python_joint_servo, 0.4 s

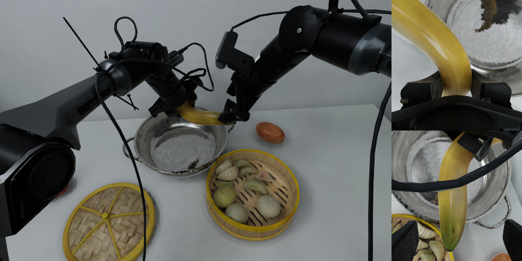R joints 27 109 -103 16 57 -53, 421 -29 225, 33 45 -83, 93 -32 19, 76. L joints -23 119 -109 -3 55 -48, 493 80 161, 42 -20 -89, -36 86 -36, 36. Camera 22 25 542, 71 4 -70, -1 -100 -7
right.servo_j([0.468, 1.907, -1.790, 0.284, 0.989, -0.921])
right.gripper.move(0.076)
left.servo_j([-0.396, 2.070, -1.909, -0.050, 0.953, -0.845])
left.gripper.move(0.036)

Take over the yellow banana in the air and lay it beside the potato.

left.servo_j([-0.403, 2.054, -1.919, -0.043, 0.958, -0.862])
left.gripper.move(0.000)
